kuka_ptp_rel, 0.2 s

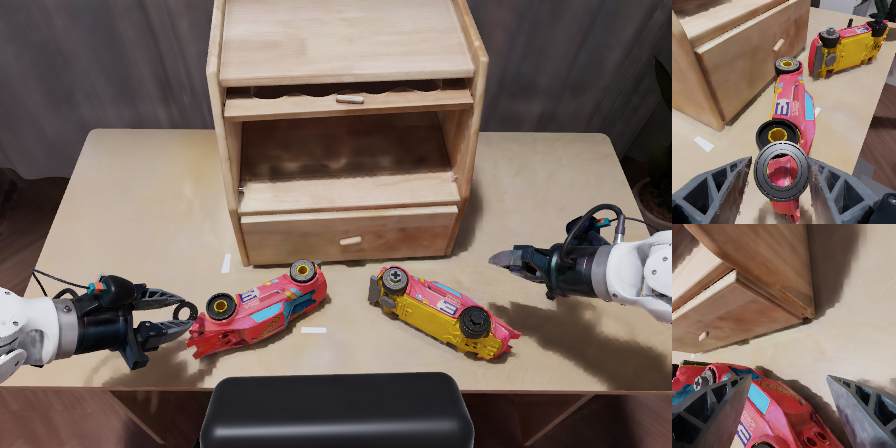R joints -51 0 25 -105 121 31 5, 411 -286 142, 49 55 -67, 2 -78 -63, 55. L joints 61 5 -25 -115 -58 -2 -30, 340 220 147, 39 -70 -60, -87 -50 2, 37. Camera -4 2 853, 58 -2 -81, -2 -100 1

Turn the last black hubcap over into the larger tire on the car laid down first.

R: PTP_REL {A1 0.30, A2 -0.57, A3 0.38, A4 0.64, A5 -7.81, A6 0.50, A7 -6.08}
R: GRIP(55.6)
L: PTP_REL {A1 0.52, A2 -0.85, A3 0.44, A4 0.06, A5 1.52, A6 0.82, A7 1.93}
L: GRIP(0.0)
